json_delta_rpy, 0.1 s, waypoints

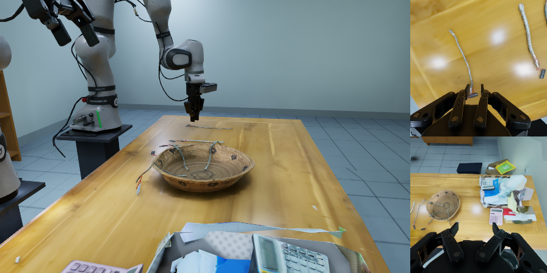R 342 -362 387, 44 -2 -90, 0 -100 2, 89. L 373 459 47, 0 -1 -100, -37 -93 1, 34. Camera 646 -858 391, -16 94 -31, 99 17 0

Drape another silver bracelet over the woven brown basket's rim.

{"left": {"position": {"x": 6.2, "y": 11.8, "z": -12.5}, "rotation": {"roll": 0.7, "pitch": -0.5, "yaw": 1.9}, "grip": 0.37}}
